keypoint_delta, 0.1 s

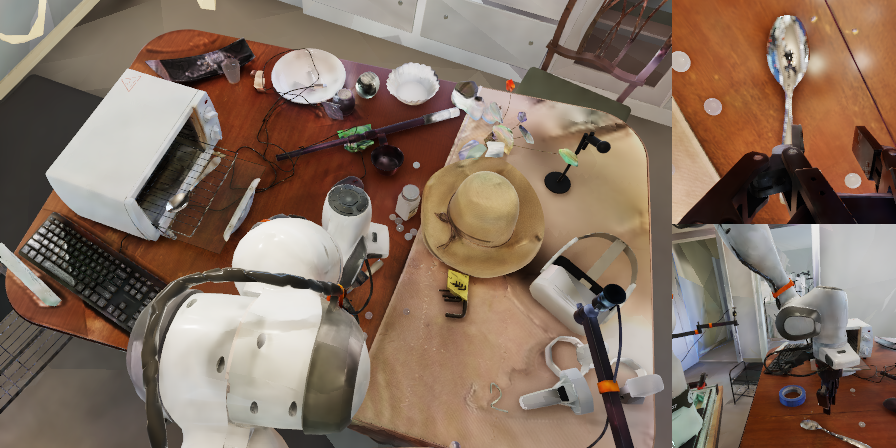R 10 1033 406, -4 100 0, -68 -3 73, 38. Camera 1114, 0 89 46, 100 0 0

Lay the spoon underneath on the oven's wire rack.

R510525480507498505512501497
